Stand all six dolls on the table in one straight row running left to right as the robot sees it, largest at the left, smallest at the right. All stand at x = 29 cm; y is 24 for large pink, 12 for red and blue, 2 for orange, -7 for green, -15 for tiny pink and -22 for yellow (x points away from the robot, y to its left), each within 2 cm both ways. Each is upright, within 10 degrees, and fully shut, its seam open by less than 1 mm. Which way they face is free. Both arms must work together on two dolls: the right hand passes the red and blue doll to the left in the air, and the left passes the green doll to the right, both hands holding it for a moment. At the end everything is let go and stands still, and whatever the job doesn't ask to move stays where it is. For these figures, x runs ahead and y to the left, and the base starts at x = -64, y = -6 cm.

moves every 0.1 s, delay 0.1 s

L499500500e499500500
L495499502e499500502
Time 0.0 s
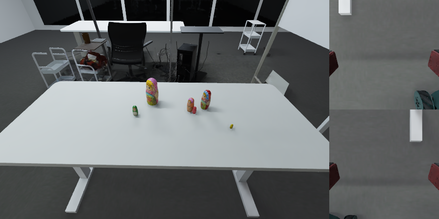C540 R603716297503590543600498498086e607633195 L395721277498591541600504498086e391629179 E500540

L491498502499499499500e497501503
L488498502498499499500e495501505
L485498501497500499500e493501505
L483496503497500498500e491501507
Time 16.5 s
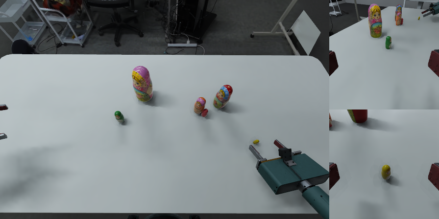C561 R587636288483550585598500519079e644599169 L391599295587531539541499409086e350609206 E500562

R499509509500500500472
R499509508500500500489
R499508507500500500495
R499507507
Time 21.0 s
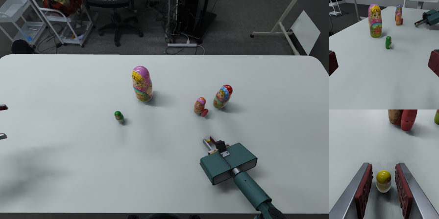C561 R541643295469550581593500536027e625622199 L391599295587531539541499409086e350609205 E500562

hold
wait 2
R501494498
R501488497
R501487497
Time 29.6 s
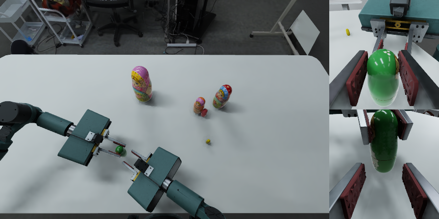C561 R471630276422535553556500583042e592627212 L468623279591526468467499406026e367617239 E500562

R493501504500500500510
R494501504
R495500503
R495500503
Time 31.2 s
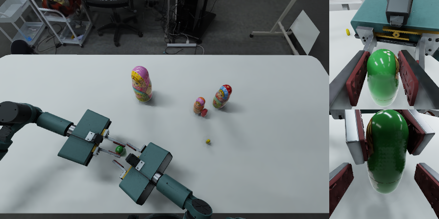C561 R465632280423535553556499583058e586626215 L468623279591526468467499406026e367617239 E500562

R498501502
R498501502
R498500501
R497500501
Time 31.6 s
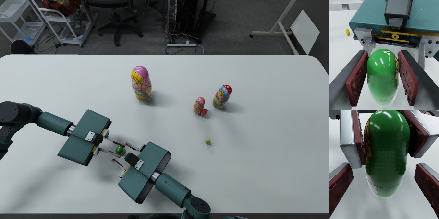C561 R464632281423535553556499583058e586626216 L468623279591526468467499406026e367617239 E500562

R498500501
hold
R499500500500500501460
R500500500500500500460
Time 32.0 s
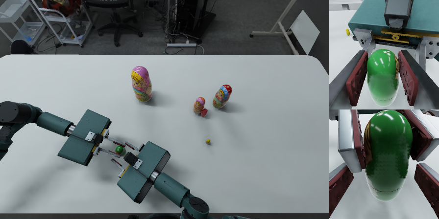C561 R463632281422535553556499583051e585626216 L468623279591526468467499406026e367617239 E500562

R500500500500500500460e502500505
R499500500500500500471
R500500500500500500472
R500500500500500500472
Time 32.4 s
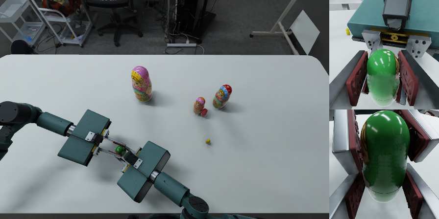C561 R463632281423535553556499583030e585626217 L467623279591526468467499405026e367617239 E500562

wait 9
L500500500500500500525
L500500501500500500525
L500500500500500500517
hold
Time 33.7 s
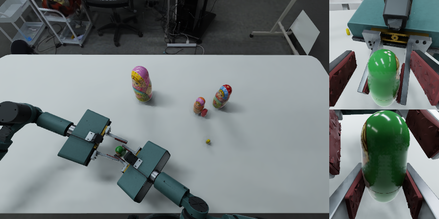C561 R463632281423535553556499583030e585626217 L467623279591526468467499405050e367617239 E500562

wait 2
L496495502
L492491503
L491490503
L491490503
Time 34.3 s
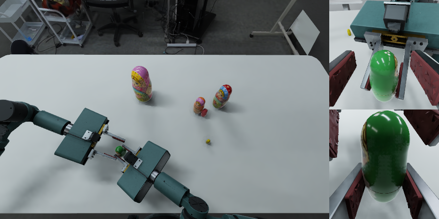C561 R463632281423535553556499583030e585626217 L465621280591526468468499405051e366616239 E500562

L491490503
L491490503
L493492502
L496497501
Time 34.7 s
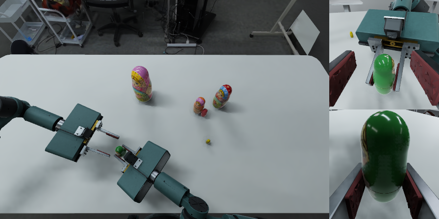C561 R463632281423535553556499583030e585626217 L462617281591526469468499405051e364614240 E500562

hold
hold
hold
L489492505e497496503
L464474515e489488509
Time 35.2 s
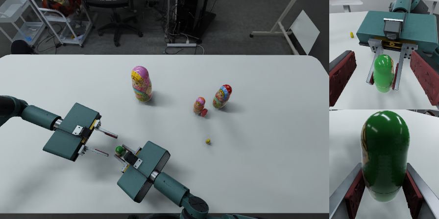C561 R463632281423535553556499583030e585626217 L460616282591526468468499405051e363613241 E500562

L448460519e485482512
L458465513e488485510
L483485505e495493505
L497497501
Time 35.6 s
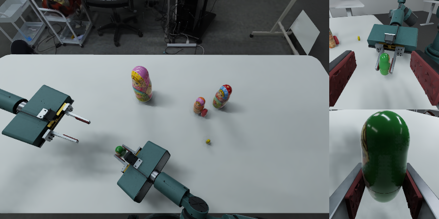C561 R463632281423535553556499583030e585626217 L444602288591526469468500405051e358608244 E500562

hold
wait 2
R523505510499505501490e513503490
R576516532498515502490e541505466
R617523542499522500490e558502448
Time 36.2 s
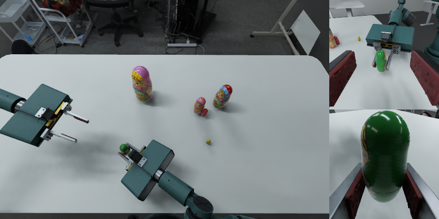C561 R472632285425534557561501579030e589626214 L443602288591526469468500405051e358607245 E500562

R601519528501518498490e548497456
R543508508501507498490e521497480
R507502500
hold
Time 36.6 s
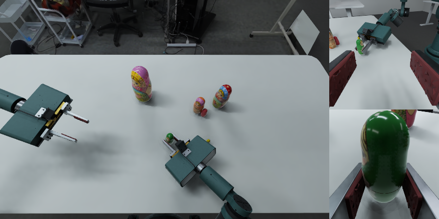C561 R503639295439535571576500565030e605626200 L443602288591526469468500405051e358607245 E500562

hold
hold
R500506501
R500512501
R501509500
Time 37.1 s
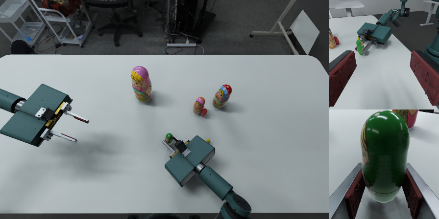C561 R503640295439535571576500566030e605626199 L443602288591526469468500405051e358607245 E500562

R500506500
R500505500
R500503500500500500522
R500501500500500500522
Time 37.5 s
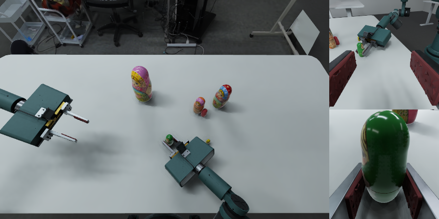C561 R503643295439535571576499566033e605626198 L443602288591526469468500405051e358607245 E500562

R500501500500500500515
hold
hold
hold
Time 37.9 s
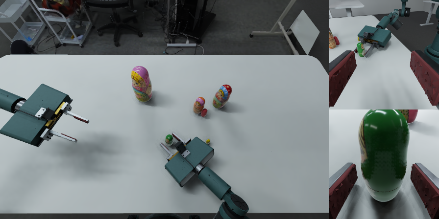C561 R503643295439535571576499566051e605626198 L443602288591526469468500405051e358607245 E500562

R503495497
R506492493
R506491492
R506491492
R506490493
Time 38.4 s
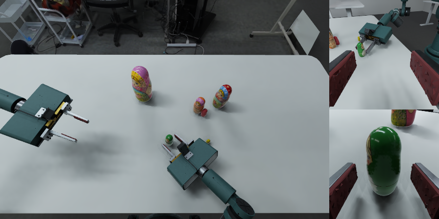C561 R505640292439534571576500565051e607626196 L443602288591526469468500405051e358607245 E500562

R507491493
R505494494
R505493494
R506491493
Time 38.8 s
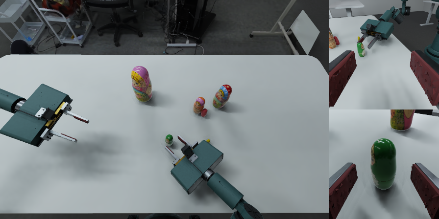C561 R508636290439534571576500565051e610625194 L443602288591526469468500405051e358607245 E500562

R506491492
R506491492
R506491492
R507491492
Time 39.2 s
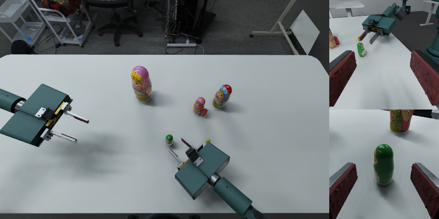C561 R510632286439534571576500565051e612624192 L443602288591526469468500405051e358607245 E500562

R505493494
R502498498
hold
hold
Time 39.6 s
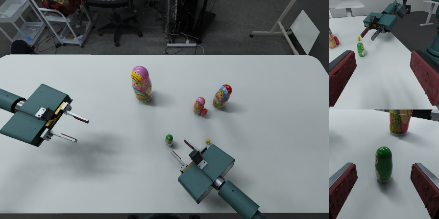C561 R512630284439534571576500565051e615623192 L443602288591526469468500405051e358607245 E500562

hold
R505500505500501500500e503500505
R520502521499506499500e512501519
R539501541499512498500e520500535
R556494557501517497500e527497546
R568483565503521498500e531491551
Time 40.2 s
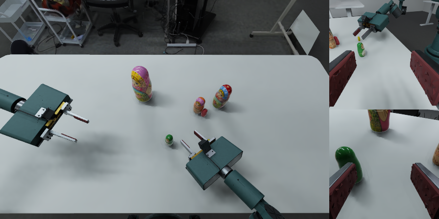C561 R524630297449536578584500555051e621623201 L443602288591526469468500405051e358607245 E500562

R572472565505522501500e532486550
R568464558507521503500e529483544
R556466544507517503500e522484533
R534477526505510502500e513489519
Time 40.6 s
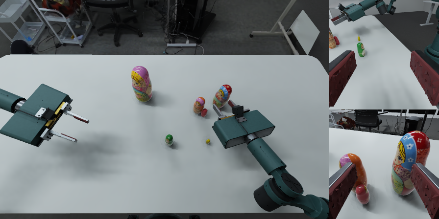C561 R554619322476529592597500525051e633618220 L443602288591526469468500405051e358607245 E500562

R513490510502504500500e505496507
R502498502
hold
hold
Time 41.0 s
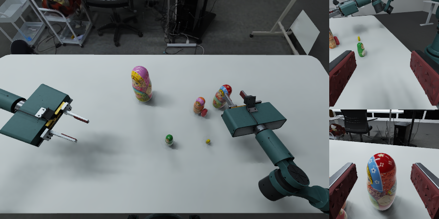C561 R561614327482526595598500519051e636616225 L443602288591526469468500405051e358607245 E500562

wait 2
R499504504501500500532
R497508509500500500532
R497509510500500500516
R497508510
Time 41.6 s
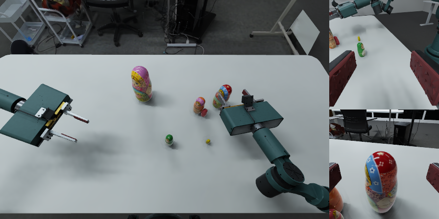C561 R560617329482526595598499518083e635616225 L443602288591526469468500405051e358607245 E500562

R497508509
R497508509
R497508510
R497508510
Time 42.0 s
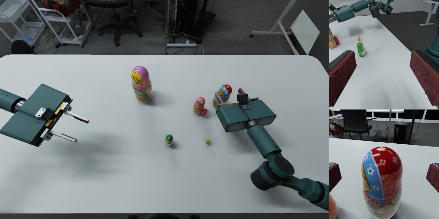C561 R559620333482526595598500518083e633616227 L443602288591526469468500405051e358607245 E500562

R497509510
R497508510
R497506507
R498504505
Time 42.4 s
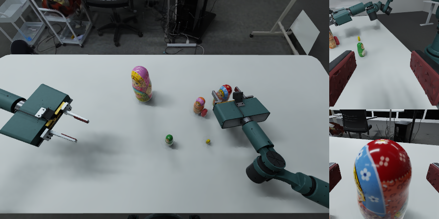C561 R558624337482526595598500518083e632617229 L443602288591526469468500405051e358607245 E500562

R499502502500500500460
R500500500500500500460
R500500500500500500460
R500500500500500500460
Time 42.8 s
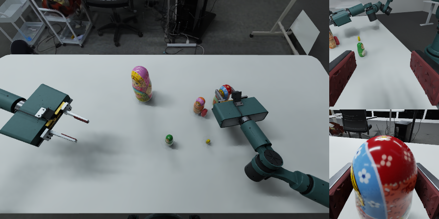C561 R558625338482526595598499518048e631617230 L443602288591526469468500405051e358607245 E500562

R499500500500500500460
R499500500500500500460
R500500500500500500460
R500497500
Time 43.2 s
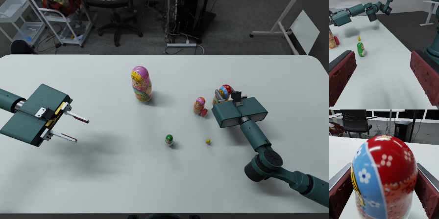C561 R557625338482526595598499519048e631617230 L443602288591526469468500405051e358607245 E500562

R500494500
R500490500
R500487500
R499486501
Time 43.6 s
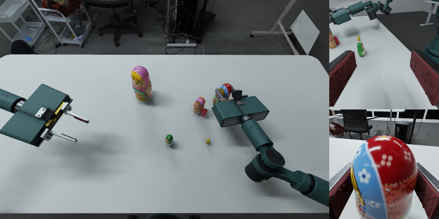C561 R557622338482526595598500519048e631616231 L443602288591526469468500405051e358607245 E500562

R500486501
R500485500
R500486500
R500490500
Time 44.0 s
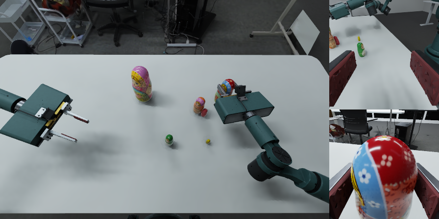C561 R557616338482526595598500519048e631616233 L443602288591526469468500405051e358607245 E500562

R499490500
R499487500
R500486500
R500486500e495502501
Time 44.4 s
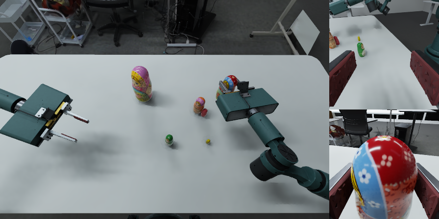C561 R557611338482526595598499519048e631615235 L443602288591526469468500405051e358607245 E500562

R500486501e493503500
R500486500
R499490500
R499496500
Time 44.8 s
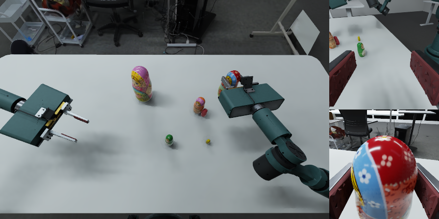C561 R557605338482526595598500519048e629615236 L443602288591526469468500405051e358607245 E500562

hold
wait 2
R473489495499495502490e488499514
R424467480497484502490e464495539
R415462472497481501490e458492543
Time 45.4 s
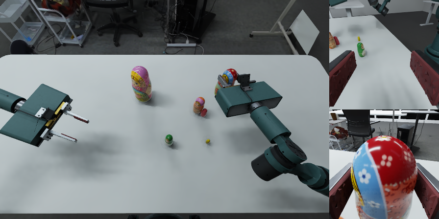C561 R548601336476528593597501525048e625615240 L443602288591526469468500405051e358607245 E500562

R458480484499490501490e479495521
R493497497
hold
hold
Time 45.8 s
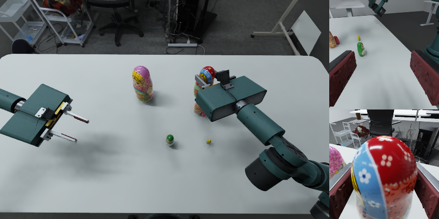C561 R531593330463529588593503538048e616614250 L443602288591526469468500405051e358607245 E500562

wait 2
R483506494500497500490e493502500
R441522477500488499490e477507498
R395537450500477499490e461512493
R370541422500470500490e450513488
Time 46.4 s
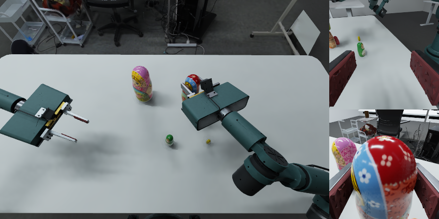C561 R514600323453529583587501549048e610615249 L443602288591526469468500405051e358607245 E500562

R373536403501468501490e449511485
R397524405503472502490e456507484
R437512434502482501490e471504489
R477504474500494500490e488501496
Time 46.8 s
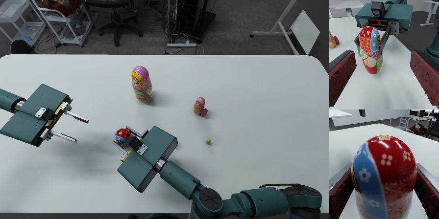C561 R465613286422527556559500581048e592619243 L443602288591526469468500405051e358607245 E500562

R497500496
hold
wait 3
L512524499500500501500e504505496
L534568491501500504500e510515487
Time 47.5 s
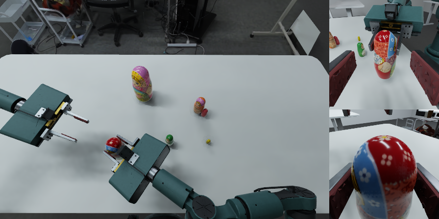C561 R462613282420526554556500583048e589619242 L444604288591526469468500405051e358608244 E500562

L536575484501500505500e511516484
L517536489e505508491
L503506498
hold
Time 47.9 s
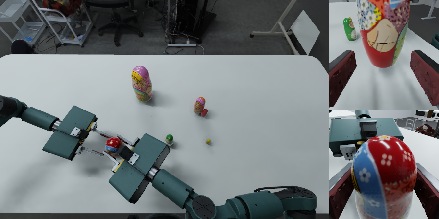C561 R462613282420526554556500583048e589619242 L454626283590531469468498405051e361613239 E500562

hold
hold
L505500498500500500532
L510501497500500500532
L510501496500500500517
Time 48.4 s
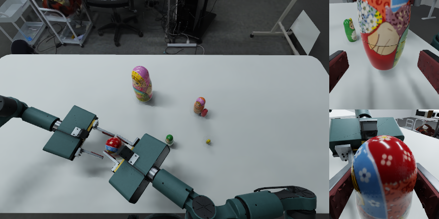C561 R462613282420526554556500583048e589619242 L456625283590531469468499405074e361613239 E500562

L509501497
L508501497
L507500497
L505501498
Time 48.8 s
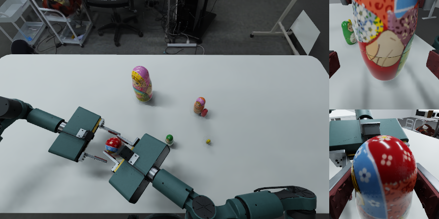C561 R462613282420526554556500583048e589619242 L459626282590531469468499405083e363614239 E500562

L505501498
L506500498
L505500498
L504501498
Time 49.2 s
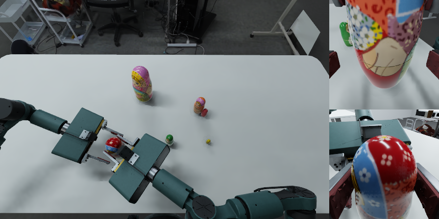C561 R462613282420526554556500583048e589619242 L462626281590531469468499405083e364615239 E500562

L504501499
L504500499
L504500499
L503500499
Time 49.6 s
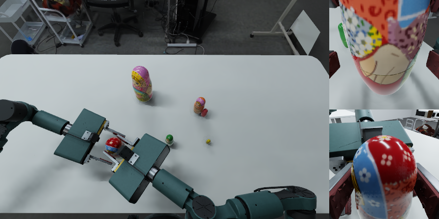C561 R462613282420526554556500583048e589619242 L463626281590531469468499405083e365615239 E500562

L503500499
L502501499
L502501499
L502500499
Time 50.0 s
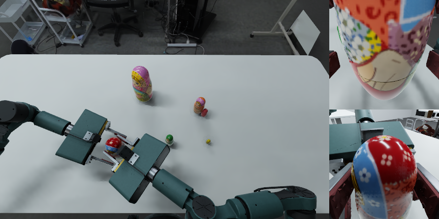C561 R462613282420526554556500583048e589619242 L464626280590531469468499405083e365615239 E500562

L502500499
L502500499
L503500499
L503500500
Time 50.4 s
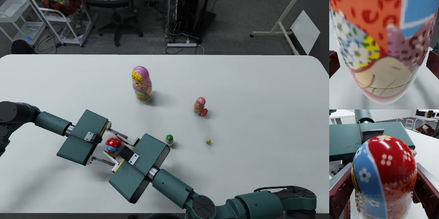C561 R462613282420526554556500583048e589619242 L465626280590531469468499405083e366616239 E500562

L502500500
L502500499
L502501499
hold
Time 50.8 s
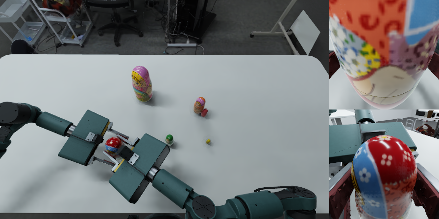C561 R462613282420526554556500583048e589619242 L466626279590531469468499405083e366616239 E500562

L501500500500500500460
L500500500500500500460
L500500500500500500460
L500500500500500500460
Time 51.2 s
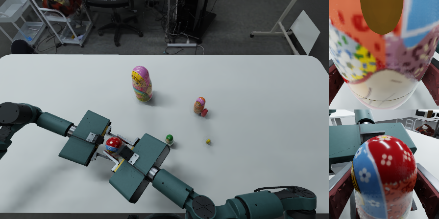C561 R462613282420526554556500583048e589619242 L467626279590531469467499405056e367616239 E500562

L500500500500500500460
L500500500500500500460
hold
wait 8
R500500500500500500530
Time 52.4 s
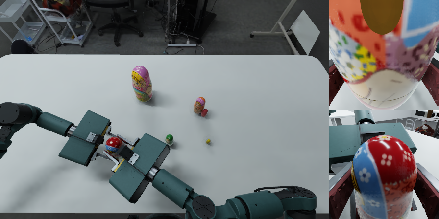C561 R462613282420526554556500583048e589619242 L467626279590531469467499405056e367616239 E500562

R500500500500500500530
R500500500501500500522
hold
hold
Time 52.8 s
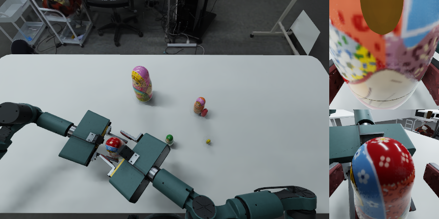C561 R462613282420526554556500583077e589619242 L467626279590531469467499405056e367616239 E500562

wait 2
R503496498
R507492495
R509491494
R508491495e503505489
